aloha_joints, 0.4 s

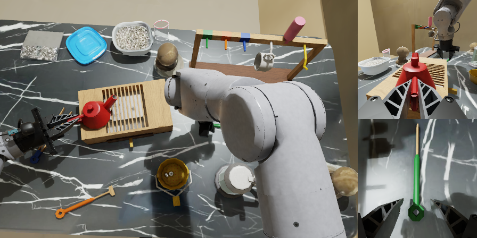R joints 11 -101 -75 -70 -91 -43 -33, 417 -138 32, -5 -41 -91, -99 13 0, 40. L joints -85 32 109 -71 -56 -28 -62, 387 274 116, 52 -84 -14, -85 -53 0, 9. Camera 164 3 854, 30 -3 -95, 3 -100 4
[-1.485, 0.559, 1.904, -1.236, -0.970, -0.487, -1.089, 0.11, 0.183, -1.768, -1.306, -1.227, -1.584, -0.750, -0.578, 0.48]

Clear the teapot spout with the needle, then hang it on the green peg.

[-1.485, 0.560, 1.903, -1.236, -0.970, -0.487, -1.089, 0.00, 0.167, -1.763, -1.318, -1.221, -1.587, -0.747, -0.569, 0.48]
